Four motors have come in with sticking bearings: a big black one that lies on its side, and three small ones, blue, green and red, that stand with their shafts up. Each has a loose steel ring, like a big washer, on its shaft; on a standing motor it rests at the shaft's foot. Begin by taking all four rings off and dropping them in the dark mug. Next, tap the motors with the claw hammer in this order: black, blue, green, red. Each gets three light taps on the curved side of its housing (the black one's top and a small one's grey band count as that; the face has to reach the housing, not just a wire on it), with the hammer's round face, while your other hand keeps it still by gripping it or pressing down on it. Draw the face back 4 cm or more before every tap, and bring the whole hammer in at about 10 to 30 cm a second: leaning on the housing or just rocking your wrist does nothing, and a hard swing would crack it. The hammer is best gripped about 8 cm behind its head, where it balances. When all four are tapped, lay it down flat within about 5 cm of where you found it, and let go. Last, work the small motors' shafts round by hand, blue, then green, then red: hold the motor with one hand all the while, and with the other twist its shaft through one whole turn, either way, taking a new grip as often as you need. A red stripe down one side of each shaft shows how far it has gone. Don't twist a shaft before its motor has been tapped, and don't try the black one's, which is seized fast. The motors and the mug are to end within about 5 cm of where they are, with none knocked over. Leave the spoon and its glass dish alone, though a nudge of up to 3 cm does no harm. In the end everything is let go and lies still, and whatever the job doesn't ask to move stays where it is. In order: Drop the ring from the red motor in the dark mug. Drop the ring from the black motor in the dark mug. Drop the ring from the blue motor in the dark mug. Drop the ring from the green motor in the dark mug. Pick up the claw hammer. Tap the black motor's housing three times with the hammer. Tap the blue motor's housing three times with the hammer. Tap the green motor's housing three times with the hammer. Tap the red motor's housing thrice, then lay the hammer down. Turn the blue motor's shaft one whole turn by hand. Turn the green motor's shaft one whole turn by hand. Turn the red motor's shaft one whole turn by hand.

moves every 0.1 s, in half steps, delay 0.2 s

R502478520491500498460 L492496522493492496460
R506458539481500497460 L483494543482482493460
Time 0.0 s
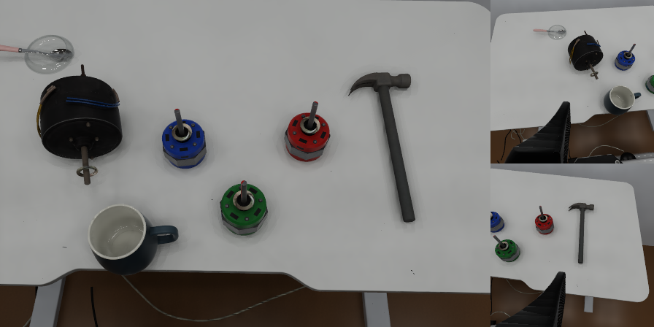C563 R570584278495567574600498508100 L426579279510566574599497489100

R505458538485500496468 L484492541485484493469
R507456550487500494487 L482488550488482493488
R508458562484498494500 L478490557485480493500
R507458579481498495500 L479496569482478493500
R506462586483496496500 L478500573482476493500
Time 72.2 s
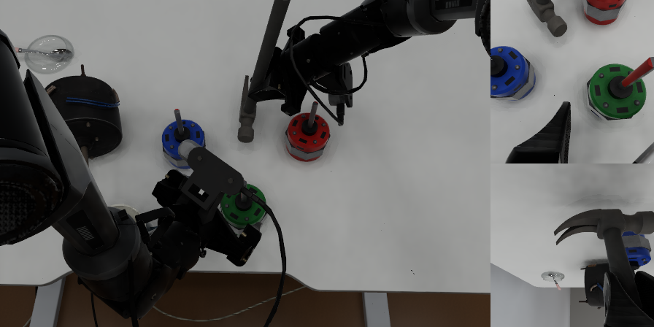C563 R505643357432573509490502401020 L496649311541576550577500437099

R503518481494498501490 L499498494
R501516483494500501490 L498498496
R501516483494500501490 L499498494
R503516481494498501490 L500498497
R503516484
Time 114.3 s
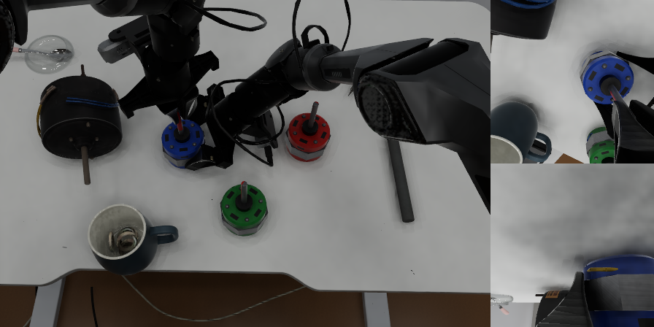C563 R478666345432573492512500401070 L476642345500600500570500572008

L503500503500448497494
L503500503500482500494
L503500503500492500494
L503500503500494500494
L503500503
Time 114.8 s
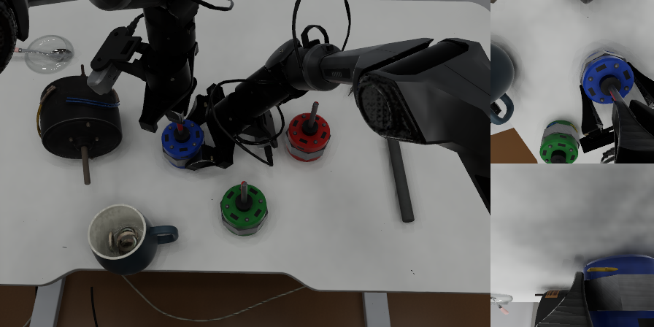C563 R477666345432573492512500401070 L476642345500600501536499593008

hold
hold
hold
L502500501501500498524
L502500501501500498524
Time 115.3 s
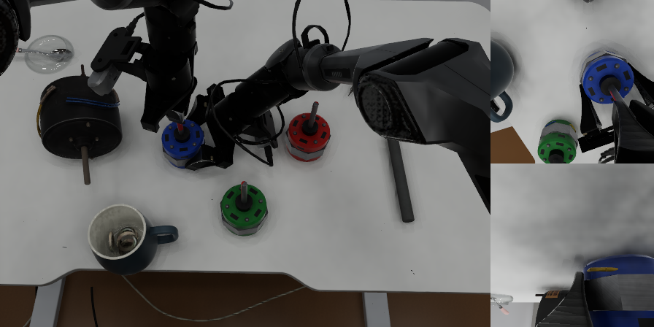C563 R478666345432573492512500401070 L476642345500600501534500594008

L502500501501500498517
hold
L496498499
L496498499
L496498499
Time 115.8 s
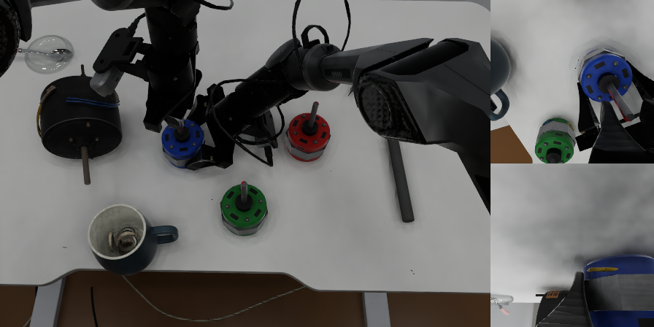C563 R477666345432573492512500401070 L477643345501600501533499594030

L497498500500546503500
L497498500500590503500
L499496502502626501500
L499494504503638503500
L499492507506640502500
L501492508506640502500
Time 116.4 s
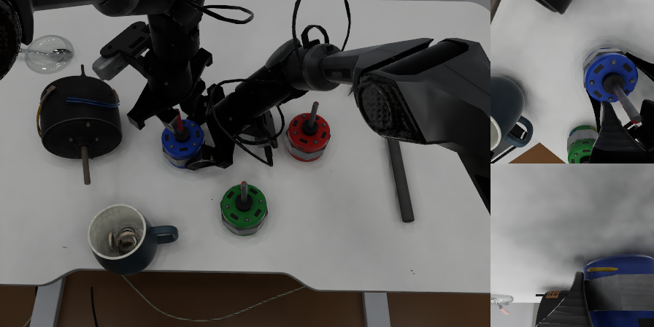C563 R477666345432573492512500401070 L477643344501600499578500563030

L502492507506640502500
L502492510507640501500
L504490508506640499500
L505490509506640499500
L505490509504640501500
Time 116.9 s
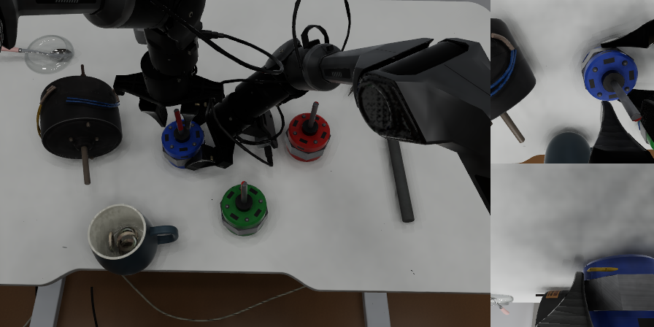C563 R477666345432573492512500401070 L476643343499600499596500471030

L502492510504638501500
L499492510504638501500
L499492510504636498500
L501492508504636498500
L501492508504638498500
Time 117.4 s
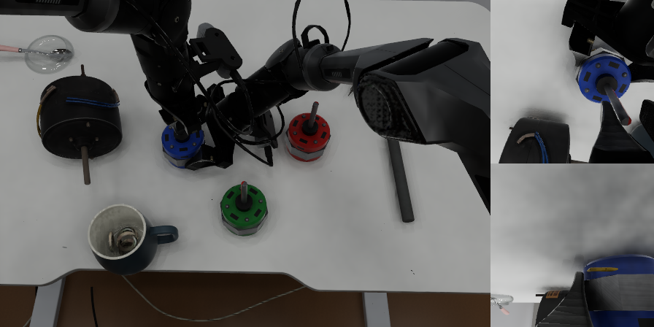C563 R477666345432573492512500401070 L477643343499600499528499404030

L499492507506638499500
L499492504504638501500
L500492503502592501500
L499492504500548500500
L497496503498512499500
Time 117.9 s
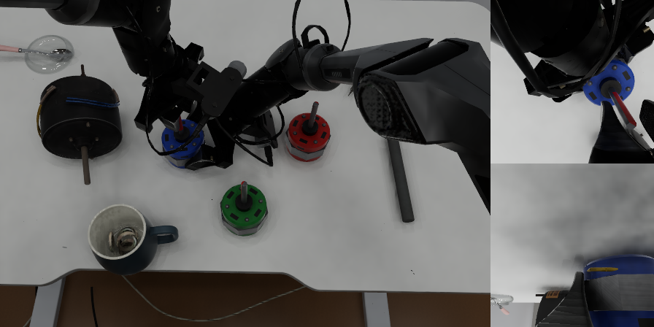C563 R477666345432573492512500401070 L477643344500600501440501420030

L496498502
L496498502
L496498502
hold
hold
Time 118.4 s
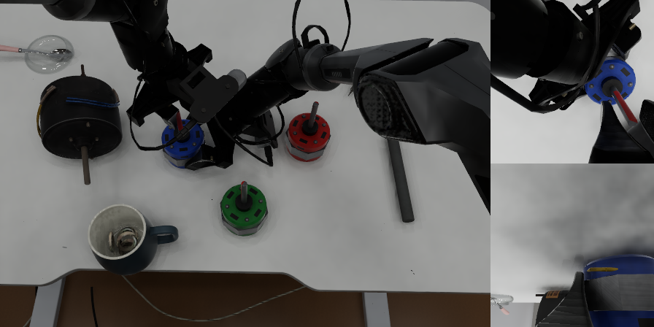C563 R477666345432573492512500401070 L477642345500600501436501423030

hold
hold
hold
L500500500500500500470
L500500500500500500470
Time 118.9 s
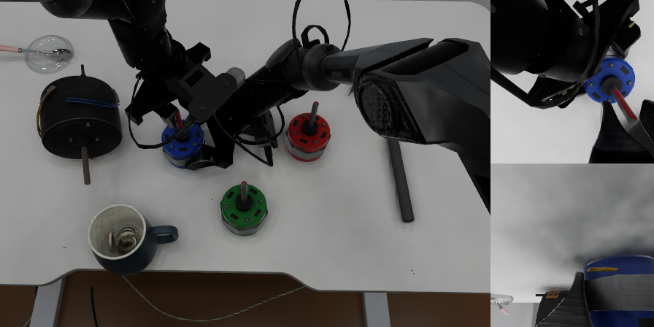C563 R477666345432573492512500401070 L477642345501600501436501423030

L500500500500500500484
L502500501502500501493
L502500501502500501493
L502500501500500500493
L502500501500456500493
L502500501498412499493
L500500500498378499493
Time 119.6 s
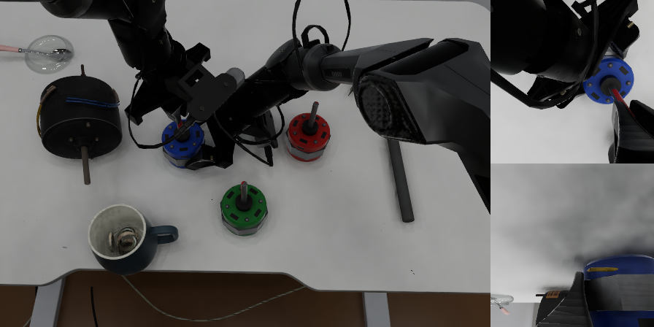C563 R478666345432573492512500401070 L477642345500600500439500421008

L500502497498366499493
L500502497498362499493
L498500496500362497493
L499500494500362497493
L498502496498362499493
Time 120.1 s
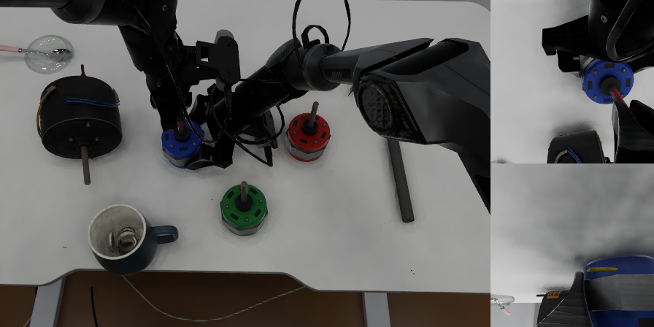C563 R477666345432573492511499401070 L477642345500600500525500403009

L500500497497360497493
L500500497497360497493
L501500496497360497493
L501500496497360497493
L503500497498360499493
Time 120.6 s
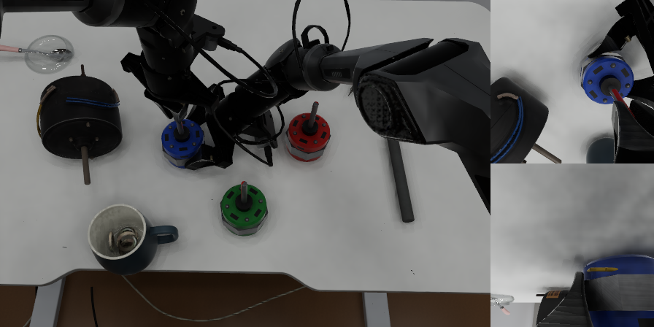C563 R477666345432573492512500401070 L476642345500600500594500466009

L503500497498362499493
L503500497500362497493
L503500497498362496493
L504500498498360496493
L504500498498360496493
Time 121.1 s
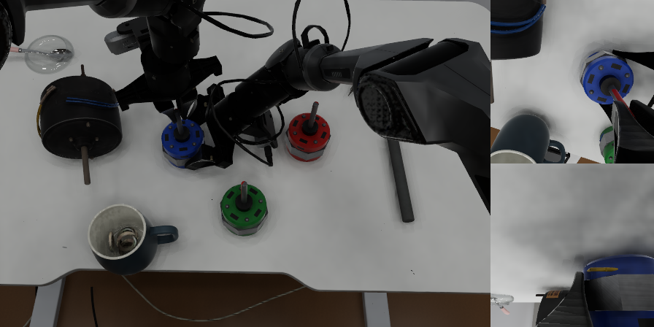C563 R477666345432573492512500401070 L476642345500600501582499558009

L504500498500404497493
L506500499498448499493
L506502499498482499493
L506500499500494500493
L506500499
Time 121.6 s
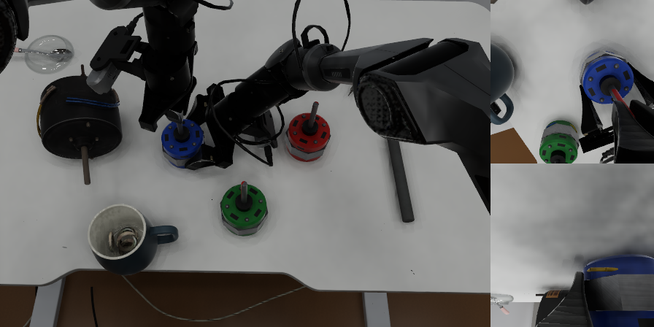C563 R477666345432573492512500401070 L476642345500600500535500594009

L506500499
L506500499
L504500498
L503500500
L503500500
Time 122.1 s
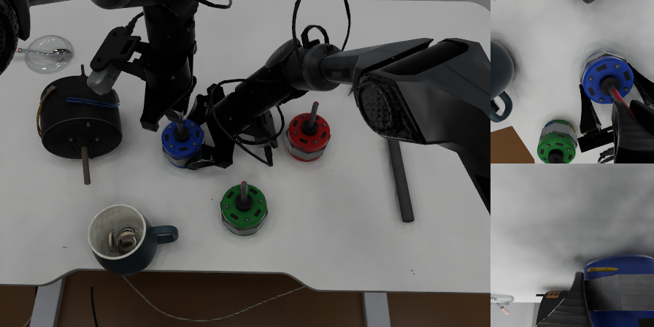C563 R477666345432573492512500401070 L476642345500600500533500594009

L503500500
L503500500
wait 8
R501500498500500500530 L503488500501500498527
R500500500500500500530 L501474498501500498527
R517472498500500500521 L505454491501502498519
R532442496 L499438486501502498500
R541420495500498500500 L496446473498504499500
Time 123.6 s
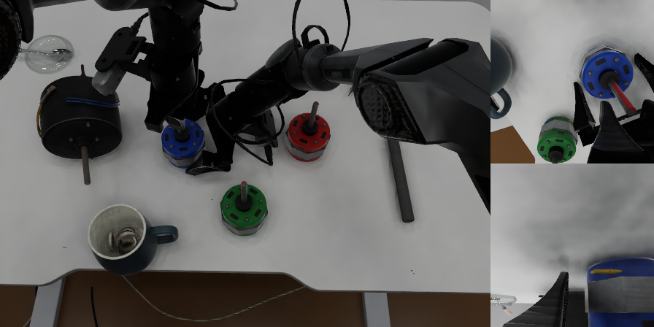C563 R478666345433574493511500401098 L479640345501600502535498594034

R545412499503498500500 L497462463498506499500
R539428494 L493478465497506500500
R535434477511494491500 L497486463497508500500
R533434460520494483500 L502488463498510499500
R525452467518494484500 L499490473498508499500
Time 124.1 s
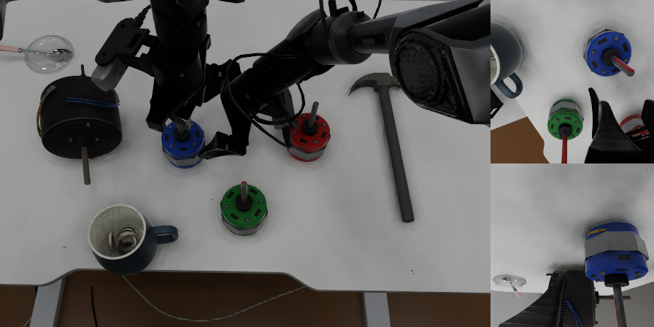C563 R485651346434575496509503400098 L482633339503600503539496592034

R533462467519494487500 L505492473500510500500
R545470465517496489500 L510494469500510500500
R563480459513496490500 L515496463499512502500
R569486464509496495500 L519498461499514502500
R570498462503498503500 L520500464499514504500
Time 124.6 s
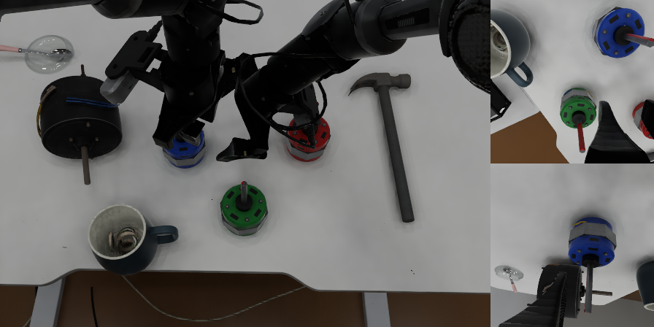C563 R494642339442581505513515402098 L487632331504600502547496588034

R570506460498498506500 L520500464499514504500
R555518450490498512500 L520502467499514504500
R540524440483496517500 L517504467498512506500
R523528436479494522500 L513506469499512507500
R510530438479492522500 L508508475499510507500
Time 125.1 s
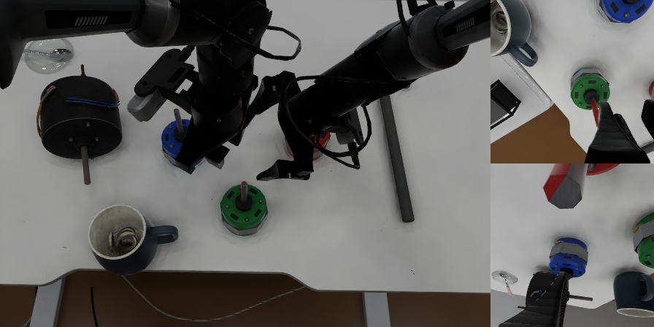C563 R507645331440580504512514402098 L496632322505600501557497582034

R505528444482492521500 L503508481499508507500
R499516460487494515500 L494506492498504506500
R499514467488496514500 L491506498498502506500
R497512469488496514500 L491504498498502506500
R499512467488496514500 L493504496499502507500
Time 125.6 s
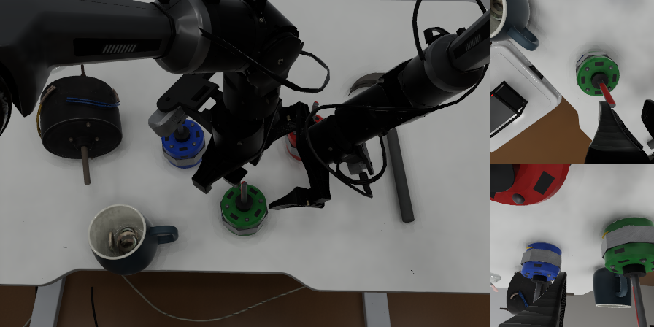C563 R510650324433574494515506401098 L500634317503600501563497578034

R499510470490496512500 L490504497499502507500
R497508472490498512500 L488504498499502507500
R497508472490498512500 L487504500498502506500
R497508472490498512500 L486504498498502506500
R498506475491498511500 L484502500498500506500
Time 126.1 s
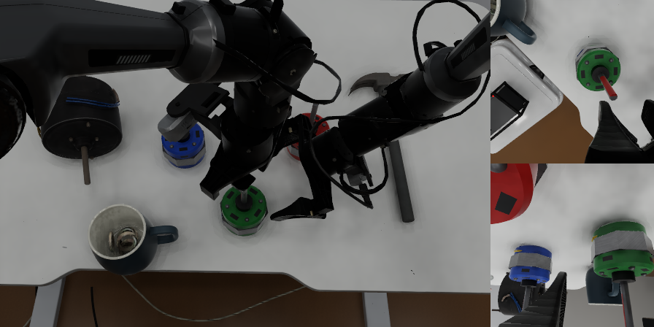C563 R510653320429570490516503401098 L503634315503600501565497576034

R498502480494498508500 L483502502498500506500
R497498485495500506500 L481502505498500506500
R496496486495500506500 L479500506498498506500
R496496486495500506500 L479500506498498506500
R496496486495500506500 L479500506498498506500
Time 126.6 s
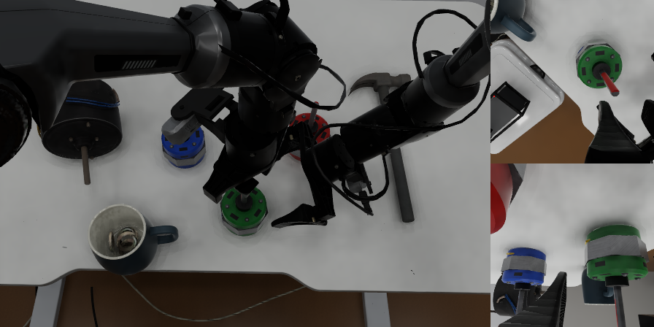C563 R510654319428568489517502401098 L503635314503600501566498575034

R496496489496500505500 L484500507
R498498493 L486502507
L492500506
L496500505
hold
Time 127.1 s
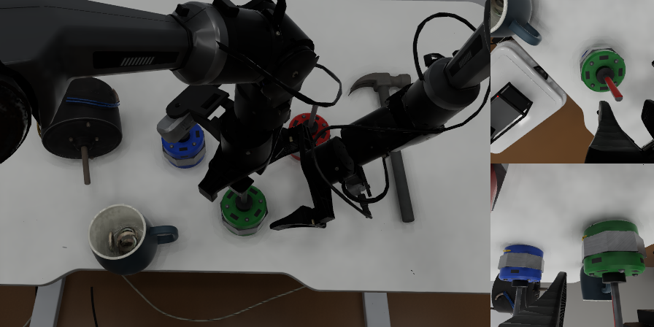C563 R509654317426566488517501401098 L501635315501600500565500576034

hold
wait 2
R487520497 L500512500
R477536494 L501522498
R471544491 L501528498
R477530499 L503522500
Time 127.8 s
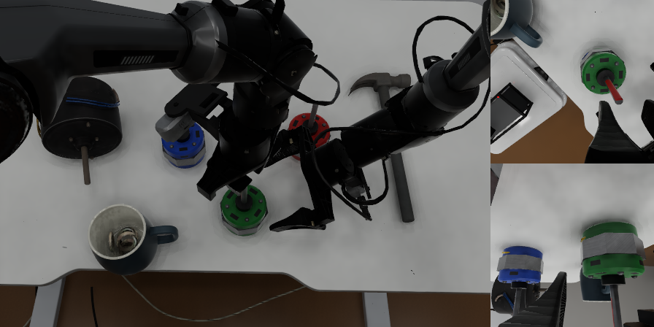C563 R509656316426566487516499401098 L501636315500600499565501576034

R479524506 L501518498
R481524507 L500516500
R482524509 L501518498501502498500
R484522507 L501518498
R486520507 L500516497
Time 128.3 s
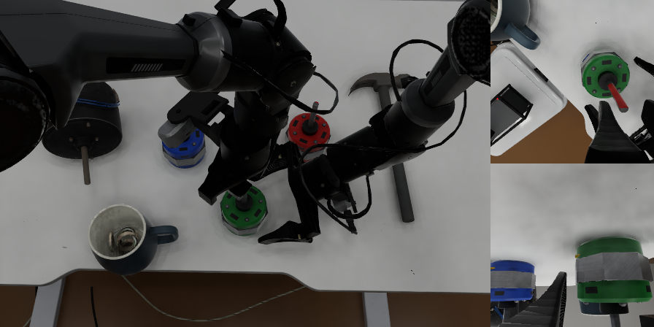C563 R505662314425565487516498401098 L501639315500600499565501576034

R486518507 L500514497
R486518507 L501512498
R486518507 L501514498
R489514507 L501512498
R492508509 L501508498
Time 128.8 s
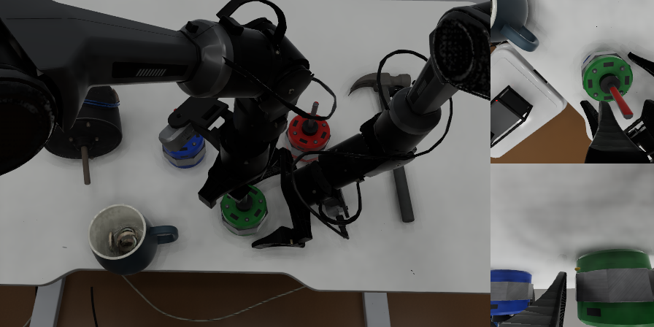C563 R503665314425565487516498401098 L501641315500600499565501576034

R495504509 L501506498
R497502510 L501504498
R497502510 L500504497
R495502509 L500504497
R496502507
R499502504
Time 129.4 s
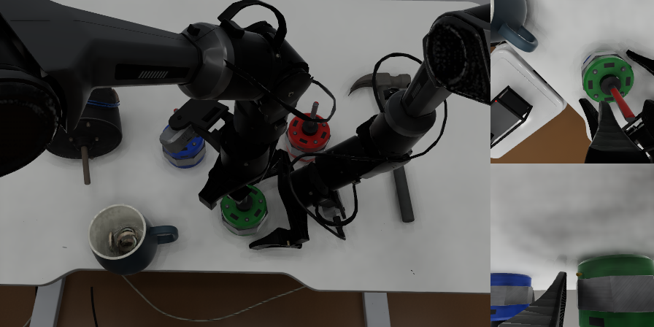C563 R502666314426566487516499401098 L501642315500600500566500576034

hold
hold
hold
hold
R500500500499500502460 L502498501500500500467
R500500500499500502460 L502498501500500500467
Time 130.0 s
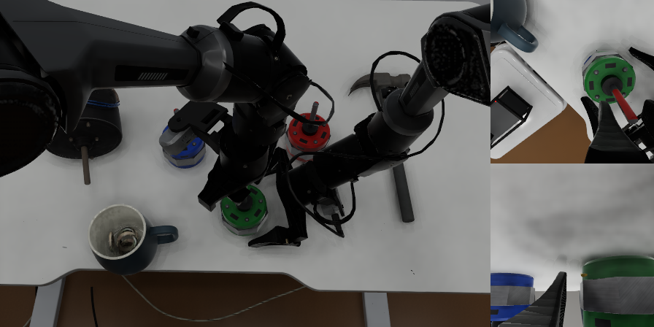C563 R502666315426566488516500401098 L501642315500600500566500576034

R500500497500498500473 L502498501500500500481
R500498497500498500488 L500498500500500500493
R498498499499500502488 L500498500500500500493
R500498500499500502488 L500498500500500500493
L500498500502544501493
L500498500502590501493
L500498500502626501493
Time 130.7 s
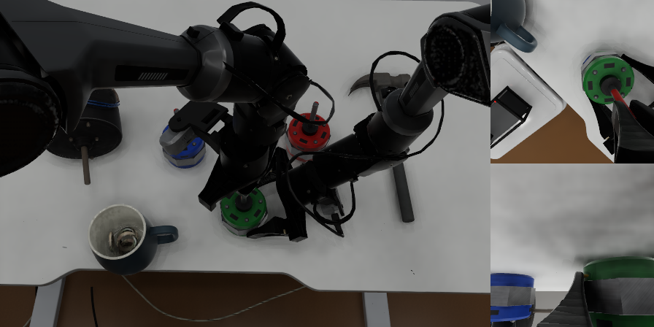C563 R502666315426566488516500401070 L501642315500600500568500574008

L500498500502638501493
L498500499502640501493
L498498499502640501493
L498498499503640503493
L498498499502638501493
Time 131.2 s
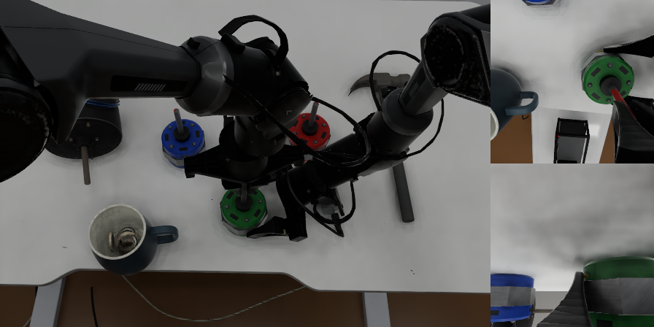C563 R502666315426566488516500401070 L501642315500600500600500491008

L498498499502638501493
L498498499502638501493
L498498499502638501493
L498498499502638501493
L497498500502638501493
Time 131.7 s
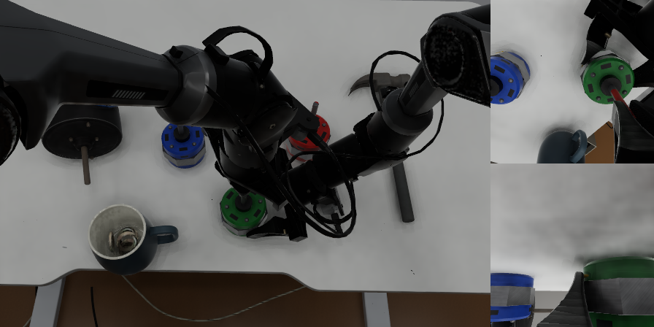C563 R502666315426566488517500401070 L501642315499600500548500412008

L497498500502638501493
L497498500502636501493
L496498499500636500493
L496498499500636500493
L497498500500638500493
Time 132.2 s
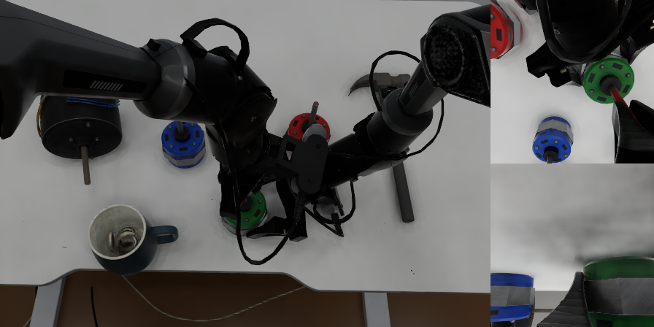C563 R502666315426566488517500401070 L501642315499600501454500411008

L497498500500592500493
L499498502500546500493
L499498502497512500493
hold
hold
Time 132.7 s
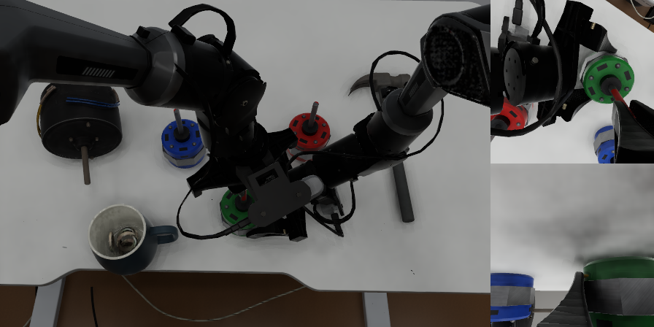C563 R502666315426566487517500401070 L501642315500600501412500452008

hold
hold
hold
hold
hold
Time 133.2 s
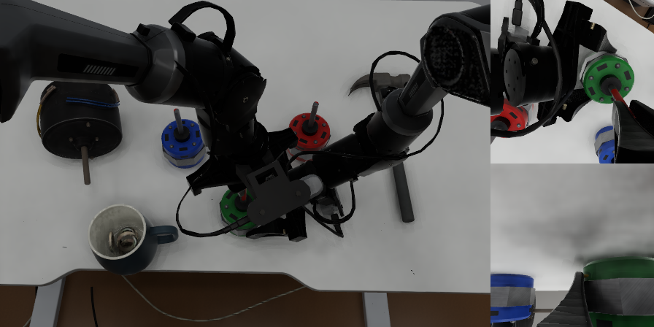C563 R502666315426566487516499401070 L501642315500600500412500453008

hold
hold
L501498498500500500523
L500498500500500500523
L500500500501500498517
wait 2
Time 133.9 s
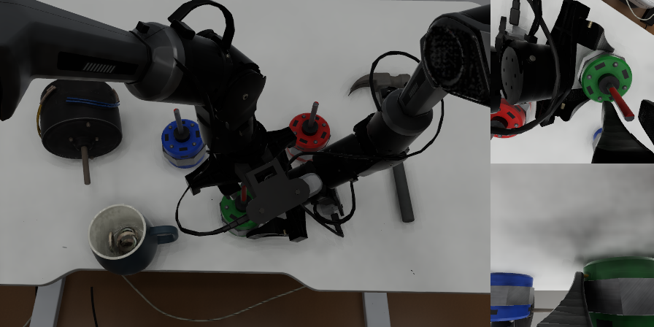C563 R502666315426566487517500401070 L500642315499600499412499453030

hold
hold
L501502498500456500500
L501500498500410500500
L503500500498376499500
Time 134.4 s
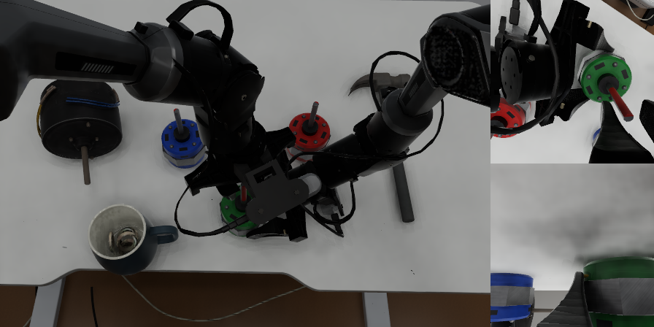C563 R502666315426566487517500401070 L500642315499600499414499449030

L503498500500366500500
L502500501500364500500
L502500501500364500500
L502500501501364498500
L503500503501364498500
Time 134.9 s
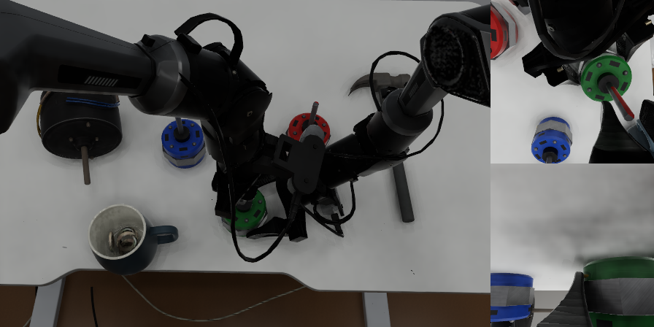C563 R502666315426566487517500401070 L500642314499600498489498401030

L507500504501364498500
L506502502500364500500
L501504498499364502500
L497506497497364503500
L497506497497364503500
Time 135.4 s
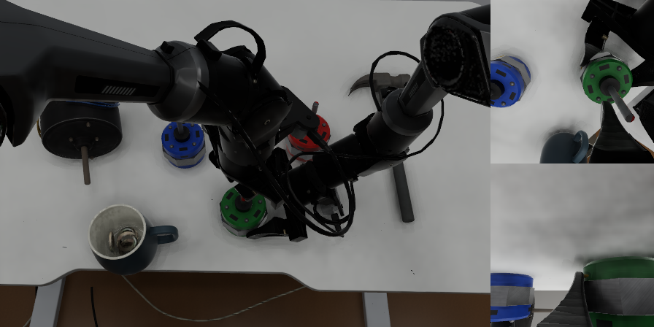C563 R502666315426566487517500401070 L501641315502600500576499435030

L497506497497364503500
L497506497497364503500
L496506499497364503500
L493506502497364503500
L493506502497362503500
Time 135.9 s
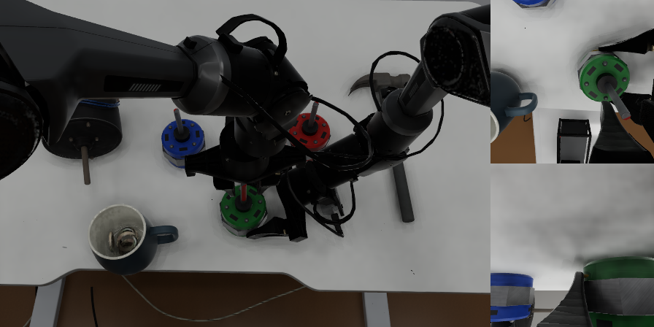C563 R502666315426566487517500401070 L502641315502600500597498525030

L493506502497406503500
L496506499497450503500
L496508499497484503500
L496508499497494503500
L494508501
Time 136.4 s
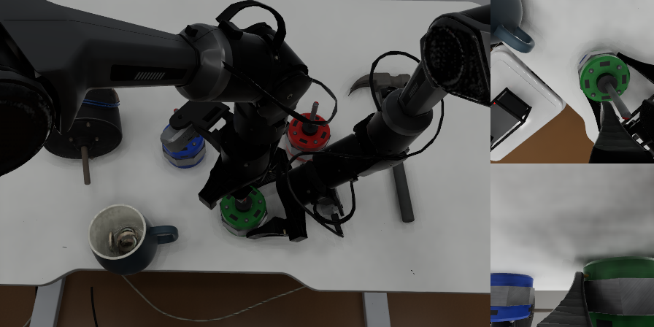C563 R502666315426566487517500401070 L501641315502600501567498574030

L494506501
L494504501
L496502499
hold
hold
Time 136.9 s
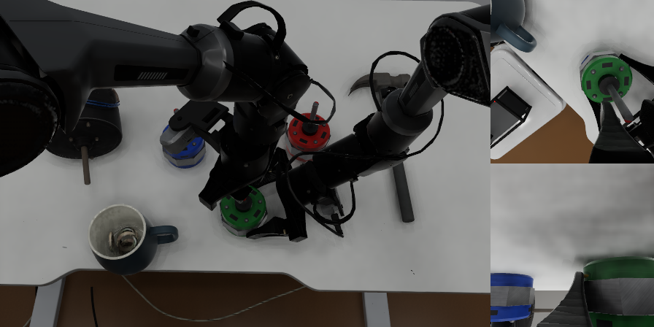C563 R502666315426566487517500401070 L501642315500600500566500576030

hold
L500500500500502500470
L500500500500502500470
L500500500500502500485
L500500500500502500493
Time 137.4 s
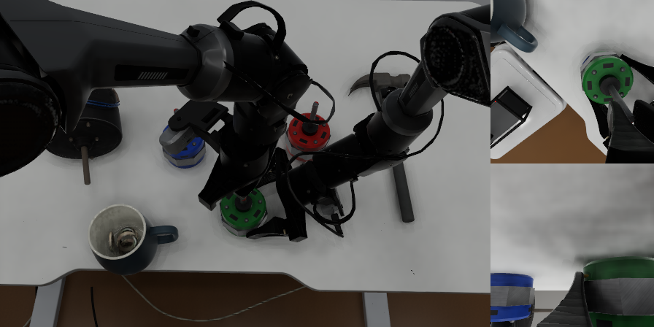C563 R502666315426566487517500401070 L501642315500600500565500576008

L500500500500500500493
L500500500500500500493
L500500500502544501493
L500500500502590501493
L501500498502626501493
L501502498503640500493
L501502498504642501493
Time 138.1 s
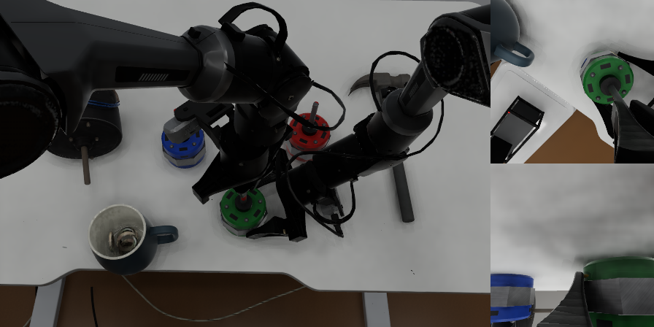C563 R502666315426566487516499401070 L501642315500600499587500548009

L501500498504642501493
L500500497504640501493
L500500497504642501493
L498500499504642501493
L498500499502642501493
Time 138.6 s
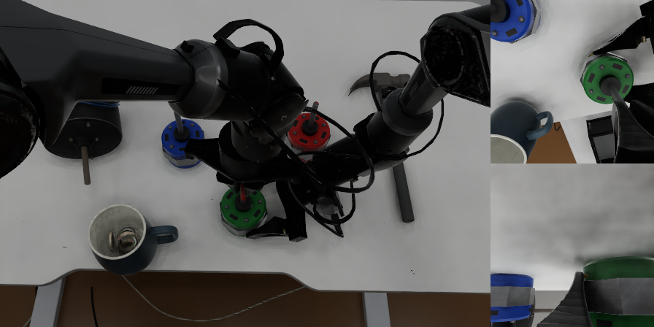C563 R502666315426566487517500401070 L501642315500600500589500455009

L498500499502640501493
L497500500502640501493
L497500500502638501493
L496500499502638501493
L497500497502638501493
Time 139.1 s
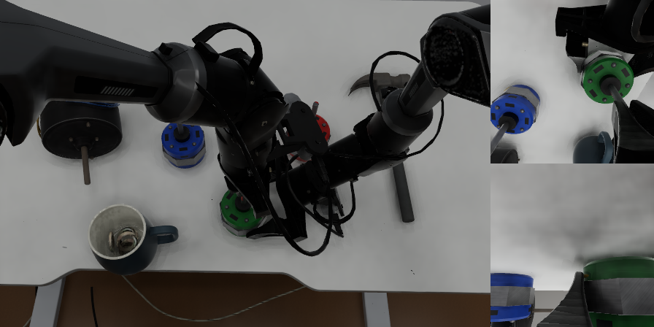C563 R502666315426566487517500401070 L501642315499600500511500401009

L497500497503638500493
L497500497503638500493
L497500497502640501493
L497500497502594501493
L500500500500550500493
